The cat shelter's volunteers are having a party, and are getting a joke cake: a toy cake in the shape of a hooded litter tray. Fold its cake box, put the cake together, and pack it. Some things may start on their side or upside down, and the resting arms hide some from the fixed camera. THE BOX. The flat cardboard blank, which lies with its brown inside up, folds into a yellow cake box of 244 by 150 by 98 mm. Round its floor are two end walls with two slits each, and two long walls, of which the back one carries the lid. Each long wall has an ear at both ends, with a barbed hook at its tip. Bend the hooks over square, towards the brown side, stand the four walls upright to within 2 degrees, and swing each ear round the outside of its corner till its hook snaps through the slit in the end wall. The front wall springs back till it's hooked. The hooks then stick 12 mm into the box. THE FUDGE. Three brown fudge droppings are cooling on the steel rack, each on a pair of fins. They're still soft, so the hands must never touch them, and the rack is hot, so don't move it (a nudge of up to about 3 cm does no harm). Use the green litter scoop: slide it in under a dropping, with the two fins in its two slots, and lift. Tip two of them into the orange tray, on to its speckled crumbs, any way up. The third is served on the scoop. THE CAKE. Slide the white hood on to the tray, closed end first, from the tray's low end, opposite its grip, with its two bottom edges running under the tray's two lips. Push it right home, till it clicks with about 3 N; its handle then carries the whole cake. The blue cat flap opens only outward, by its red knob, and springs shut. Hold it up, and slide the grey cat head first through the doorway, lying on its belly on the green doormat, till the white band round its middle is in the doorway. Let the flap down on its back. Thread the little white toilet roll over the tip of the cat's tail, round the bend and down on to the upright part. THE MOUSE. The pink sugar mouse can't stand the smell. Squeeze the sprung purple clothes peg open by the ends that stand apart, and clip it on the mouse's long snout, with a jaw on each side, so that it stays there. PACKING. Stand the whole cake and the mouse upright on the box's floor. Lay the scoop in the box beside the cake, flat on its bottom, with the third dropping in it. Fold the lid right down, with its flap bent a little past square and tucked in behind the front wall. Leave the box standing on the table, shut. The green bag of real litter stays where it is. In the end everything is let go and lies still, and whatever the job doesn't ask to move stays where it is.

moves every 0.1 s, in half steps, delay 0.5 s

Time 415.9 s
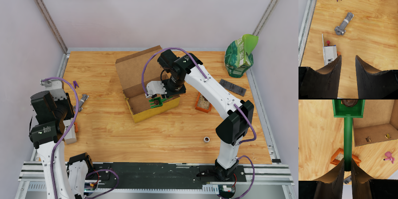C559 R527693371482598509468486594012 L413682349486558581598499517023

R472572530486492497490
R476562525486494497490
R483554515486496497490
R488546507486496495490
R490544505486496495490
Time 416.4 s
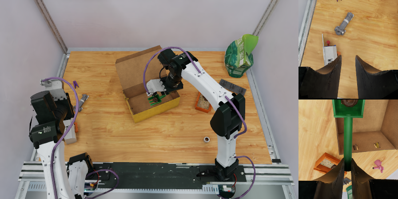C559 R525700379481598507460486590012 L413682349486558581598499517023

R490546503484496493490
R492548499484496493490
R494546500484496493490
R494544498484496493490
R494540498484496493490
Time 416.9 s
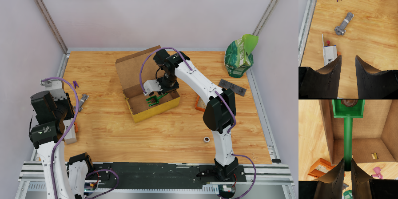C559 R522707383483599503459490590012 L413682349486558581598499517023

R494536496486496493490
R498532494488496495490
R499528492490496495490
R498526494492496497490
R498526494492496497490
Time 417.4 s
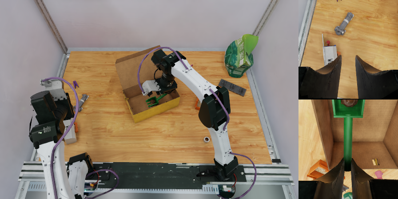C559 R521711384486599499458496591012 L413682349486558581598499517023

R498526496492498497490
R498526496492496497490
R498526496492496497490
R498526496492496497490
R498526496492496497490
R496526494492496497490
R496526494492496497490
R498522496492498497490
R498514496
R498512496
R496508496
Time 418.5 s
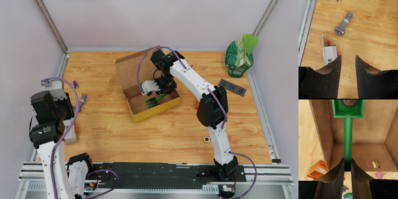C559 R521712384488599497458498591012 L413682349486558581598499517023

R498508498
R498508498
R496508498
R496508498
R496508498
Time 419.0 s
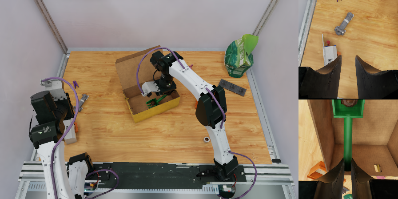C559 R522714384489599494458500591012 L413682349486558581598499517023

R496508498
R496508498
R496508498
R496508498
R496508498
R496508498
R498508498
R496508498
R498506498
R496502498
hold
R496502498
R498502498
R498504498
R496504498
R496510496500500500490
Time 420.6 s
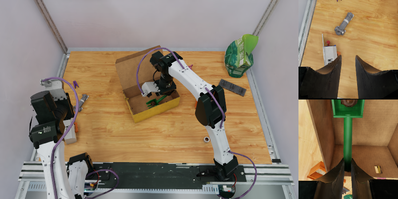C559 R522715384489599494458501591012 L413682349486558581598499517023

R496514494
R497524492504500496490
R497528492506502494490
R494524494510502495490
R490504501512502499490
R492498505514504499490
R494492506516506499490
R496498502514506497490
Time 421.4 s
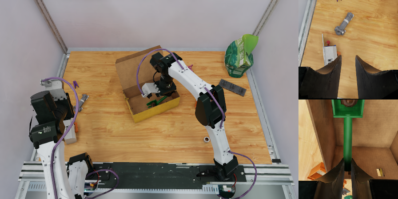C559 R522719382492599492457504590012 L413682349486558581598499517023

R496494500512506497490
R494488504514506499490
R494488504514506499490
R498488504512506499490
R498484502510504501490
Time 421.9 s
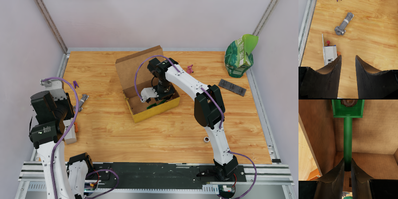C559 R522723382496600494456504590012 L413682349486558581598499517023

R498482502508504501490
R498482502508504503490
R498482502508504503490
R498482502508504503490
R498482502508504503490
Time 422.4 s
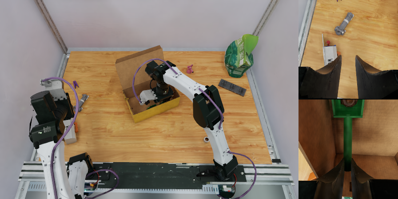C559 R521725382499600496456503590012 L413682349486558581598499517023

R498482502508504503490
R498482502508504503490
R498484502506504502490
R498490502
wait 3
R500502500
R500504500
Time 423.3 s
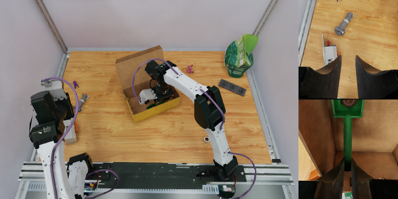C559 R521722382498600500458499591012 L413682349486558581598499517023

R500508500
R500510498
R500510498
R500510498
R498506500
hold
R498502500500498500514
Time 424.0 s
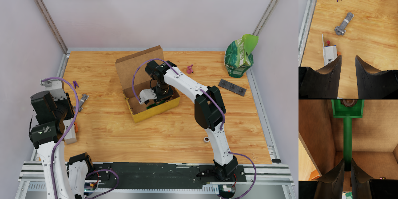C559 R521723382498600500459499591012 L413682349486558581598499517023

R500502500500498500510
R500502500500498500509
hold
hold
hold
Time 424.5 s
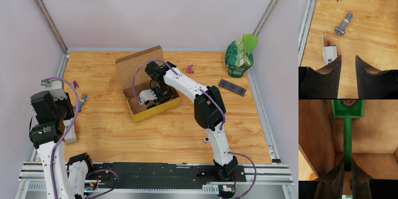C559 R521724382498600500459499591012 L413682349486558581598499517023

hold
hold
hold
hold
hold
R500490500
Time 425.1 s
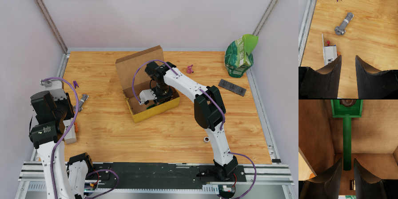C559 R521724382498600500459499591022 L413681349486558581598499517023

R500480500
R500460500
R500442500
R500430500
R502430496
R513446491496504496500
R519456491494510496500
R530460494494524498500
R540454501496536498500
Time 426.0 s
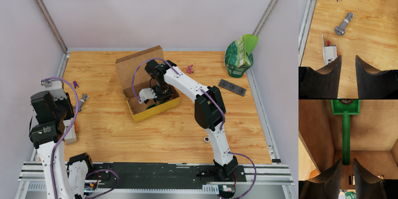C559 R520720383497600501459497591022 L413681349486558581598499517023

R546454505498548500505
R555456512498556502505
R563468514498562502507
R563474514498564502500
R559478514500564504500
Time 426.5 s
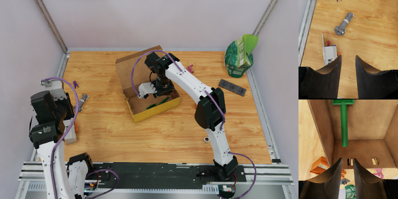C559 R520710383495600503461495592022 L413681349486558581598499517023

R555476514502564506500
R553476515504564506500
R551476517504564506500
R551482519504564506506
R551486519506564506506
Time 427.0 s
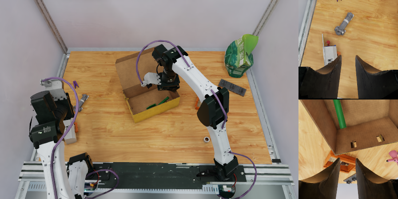C559 R528704385495600505489494599029 L413681349486558581598499517023

R551488521506564506507
R553488521508564507500
R551494523508564507500
R550502525506564506500
R548506527506564506500
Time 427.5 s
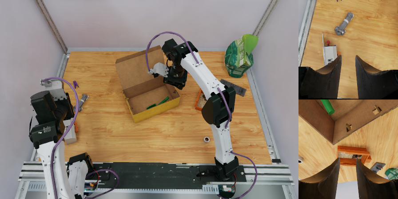C559 R536701387495600508522494597032 L413681349486558581598499517023

R548508529508564507500
R550510529508564507506
R550508529508564507506
R550508531510564507507
R550510531510564507500
